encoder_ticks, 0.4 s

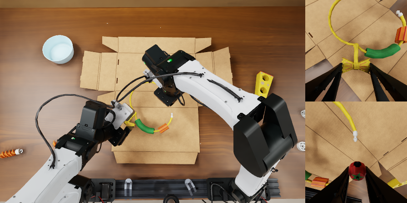R joints 37 113 86 -61 9 -8, 310 -41 92, 9 -10 -99, 70 -70 13, 34. L joints -16 63 19 -13 17 20, 218 126 61, 40 -45 -80, -69 -72 7, 61. Camera 65 30 788, 30 0 -95, -1 -100 0
2467,3339,3026,1352,2145,1953,34,1865,2770,2265,1905,2245,2270,61

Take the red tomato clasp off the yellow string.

2471,3393,3080,1320,2151,1957,21,1860,2770,2269,1906,2245,2272,50
